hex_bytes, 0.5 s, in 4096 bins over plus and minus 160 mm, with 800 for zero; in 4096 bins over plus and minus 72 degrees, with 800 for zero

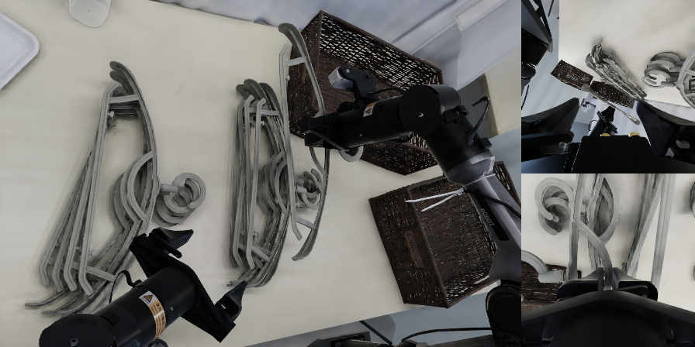R 364 515 265, -14 98 14, -99 -12 -12, 11. L 183 519 43, 73 52 44, -65 35 68, 100. Camera 684, 43 85 31, 89 -45 0

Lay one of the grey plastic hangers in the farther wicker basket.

3AD3575D999668E64CFFF800800800800800800000
